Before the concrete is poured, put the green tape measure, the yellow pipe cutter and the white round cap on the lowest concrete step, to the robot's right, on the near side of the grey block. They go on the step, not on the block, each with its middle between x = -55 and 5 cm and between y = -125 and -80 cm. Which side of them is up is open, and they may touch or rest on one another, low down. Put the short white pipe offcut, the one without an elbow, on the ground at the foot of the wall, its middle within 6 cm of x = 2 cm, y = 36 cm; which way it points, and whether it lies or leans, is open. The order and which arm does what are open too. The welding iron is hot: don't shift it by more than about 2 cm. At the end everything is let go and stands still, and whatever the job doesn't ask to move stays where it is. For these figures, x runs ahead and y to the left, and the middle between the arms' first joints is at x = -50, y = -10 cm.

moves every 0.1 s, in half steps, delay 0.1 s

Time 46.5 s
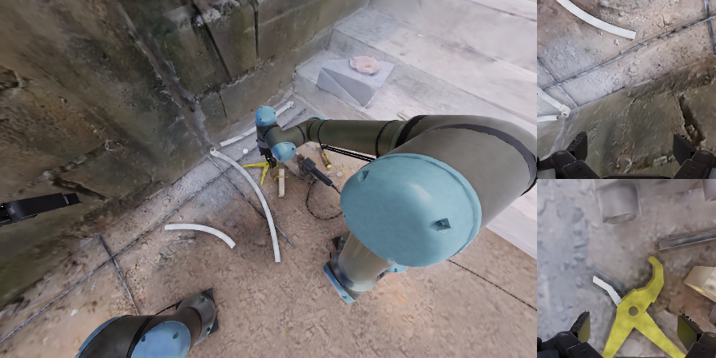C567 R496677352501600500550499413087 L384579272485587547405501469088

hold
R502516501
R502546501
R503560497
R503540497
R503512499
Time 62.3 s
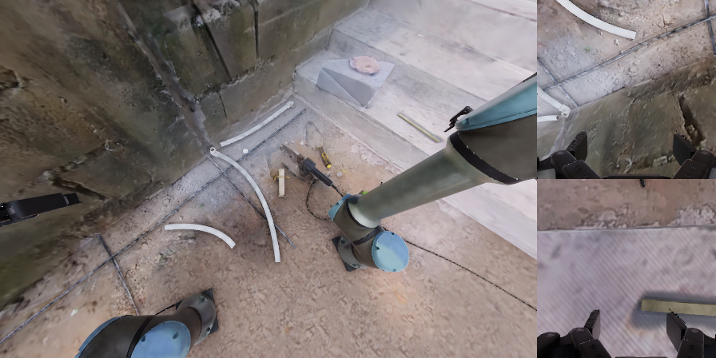C567 R697630357500600500434500575069 L384579272485587547405501469088

R218492648499422502500
R315494588500450500500
R303494572500450500500
R267494561500442500500
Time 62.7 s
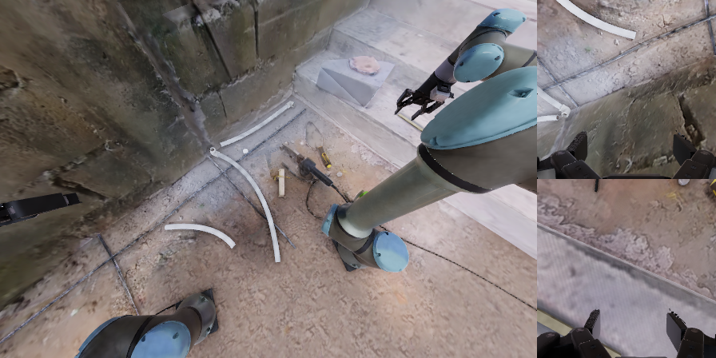C567 R649628384500600500407500537069 L384579272485587547405501469088

R291494551500448500500
R296492528500450500500
R269494513500442500500
R296494507500450500500
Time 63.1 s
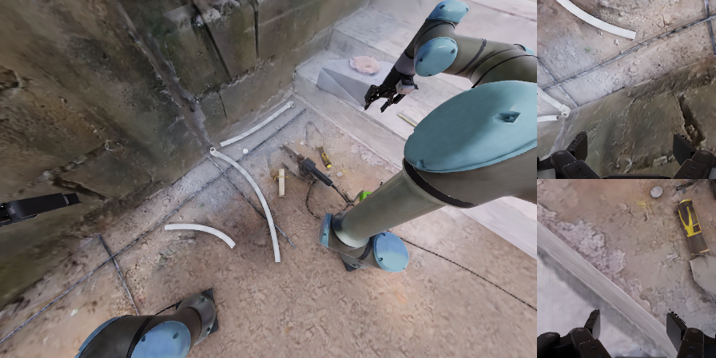C567 R610626393500600500400500504069 L384579272485587547405501469088

R311496488500452500500
R295494473500448500500
R232494451500432500500
R270494438500440500500
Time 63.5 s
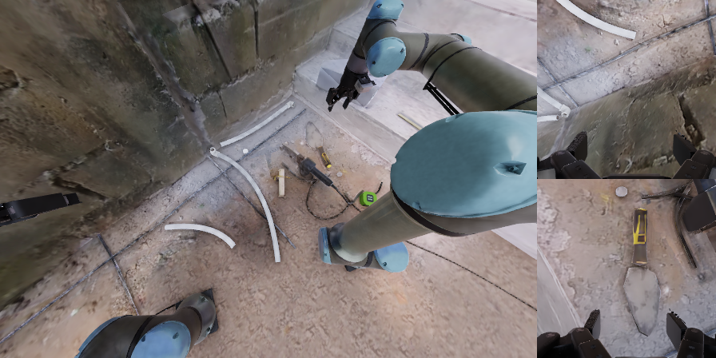C567 R569625390500600500405500469069 L384579272485587547405501469088

R306496430500448500500
R345496434498458499500
R387496445500470500500
R433498466500482500500
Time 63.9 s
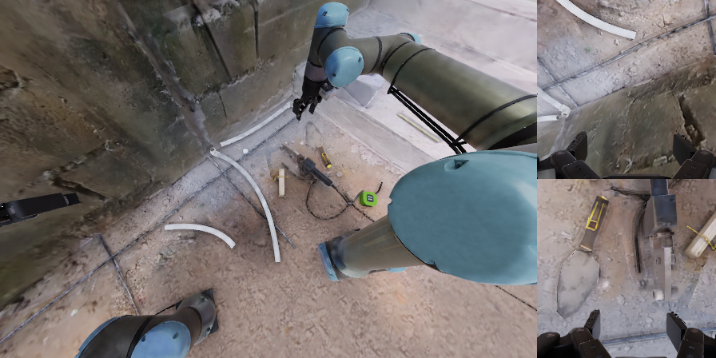C567 R537624380500600500418500443069 L384579272485587547405501469088

R473500487500492500500
R492502498
hold
hold
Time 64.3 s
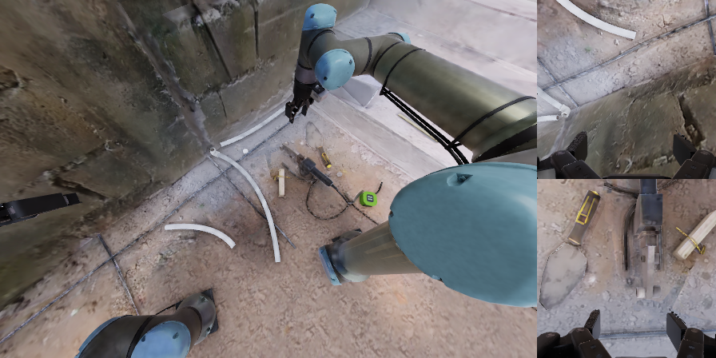C567 R529623376500600500423500436069 L384579272485587547405501469088

hold
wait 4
R486512506
R441546519
R378594533
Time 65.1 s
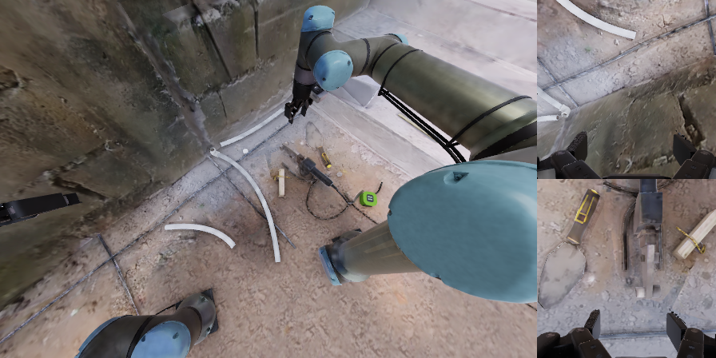C567 R527625376500600500423500436069 L384579272485587547405501469088

R319640535
R285676518
R273694493
R290692467
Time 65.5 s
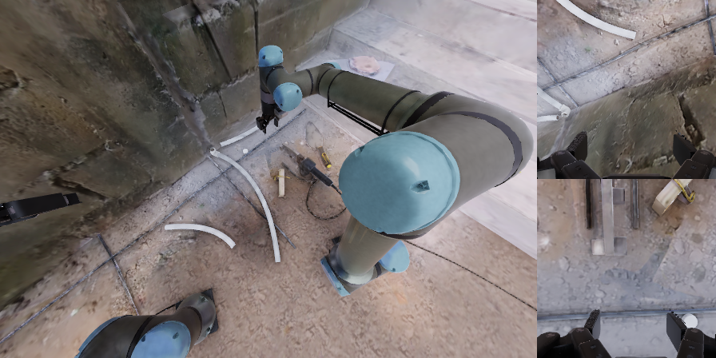C567 R494651381500600500423500436069 L384579272485587547405501469088

R329664458
R390610463
R451550482
R489512496
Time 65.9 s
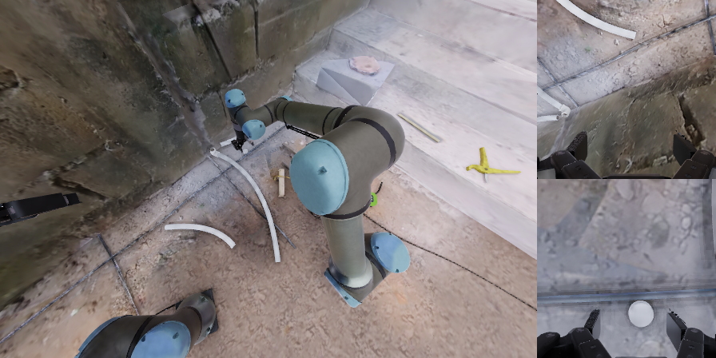C567 R466678375500600499423500436069 L384579272485587547405501469088

hold
hold
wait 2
R501504498500500500483
R499506497500500500483
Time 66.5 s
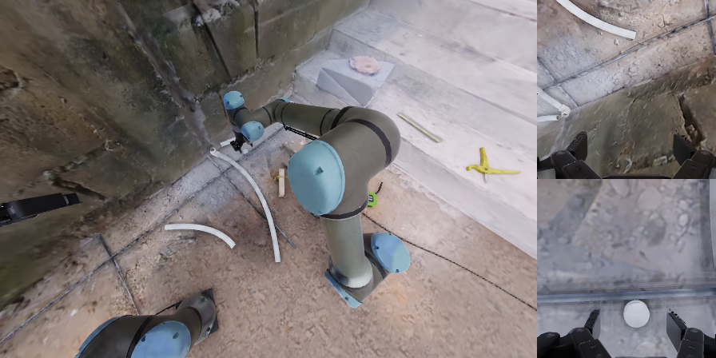C567 R465679374500600500423500436069 L384579272485587547405501469088

R497508495500500500483
R495508494
R497506495
R499508496
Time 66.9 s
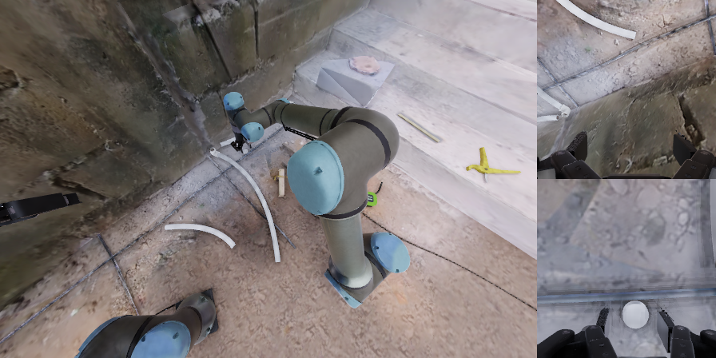C567 R465680374500600500423500436052 L384579272485587547405501469088

R499506496
R499508496
R499508497
R499508497
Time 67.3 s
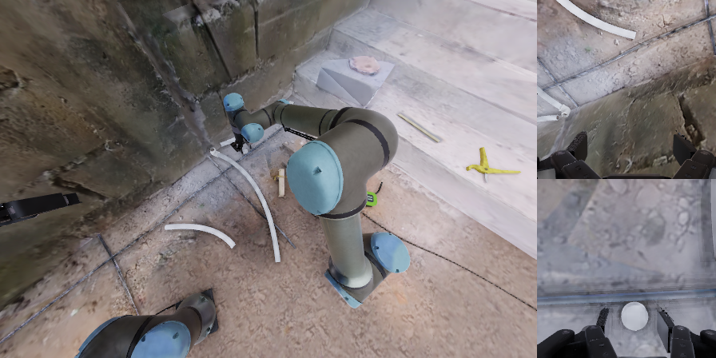C567 R465681374500600500423500436052 L384579272485587547405501469088

R499508497
R499506497
R499508496
R499508496
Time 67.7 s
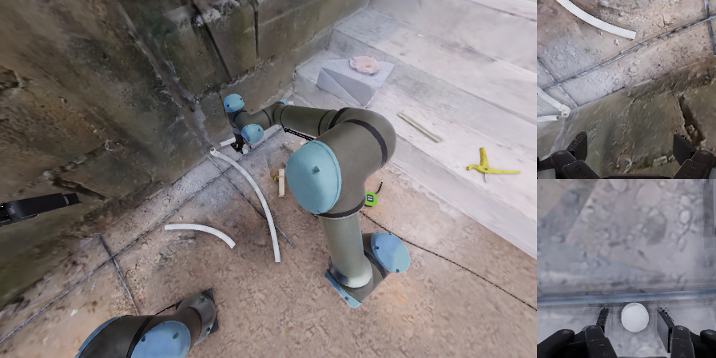C567 R465682374500600500423500436052 L384579272485587547405501469088

R499508496
R499506497
R499506497
R499506497
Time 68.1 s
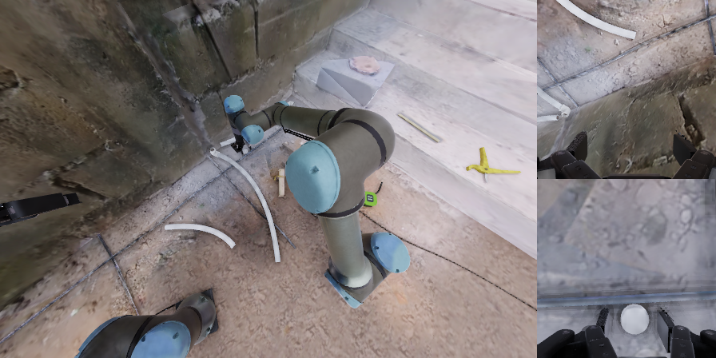C567 R465683374500600500423500436052 L384579272485587547405501469088

R499504497
R499502497
hold
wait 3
R501502498500500500460
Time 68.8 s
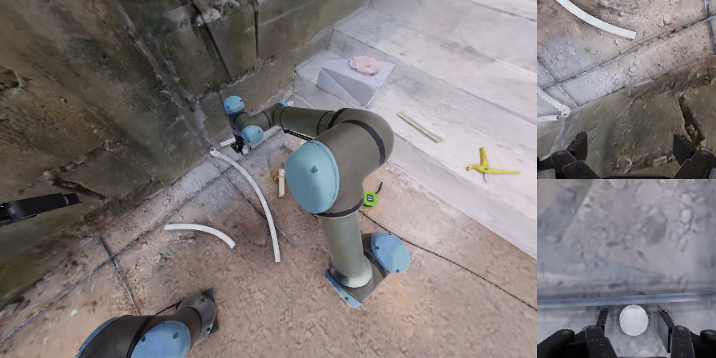C567 R465683374500600500423500436052 L384579272485587547405501469088

R501500498500500500460
R500500500500500500460
R499498502500500500465
R499498502500500500471
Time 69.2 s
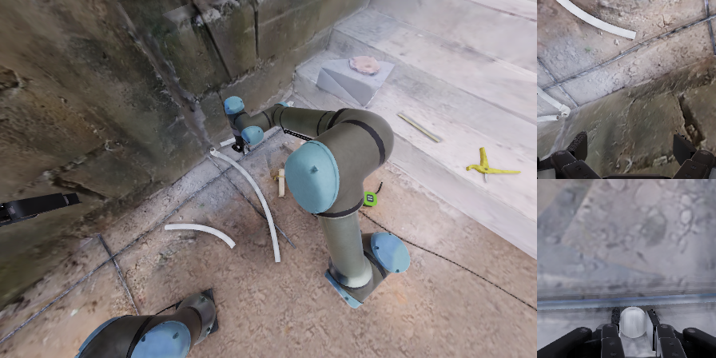C567 R465684373500600500423500436029 L384579272485587547405501469088

R500500500500500500471
R500500500500500500471
R524468516
R589390551
R676288581
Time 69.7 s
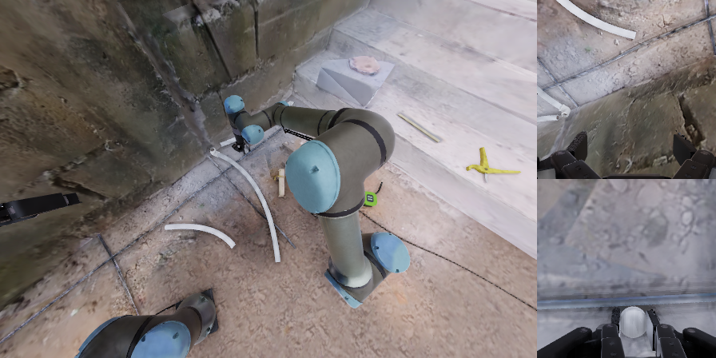C567 R468680375501600499423500436029 L384579272485587547405501469088

R640330561
R673306544
R700292519
R676314514
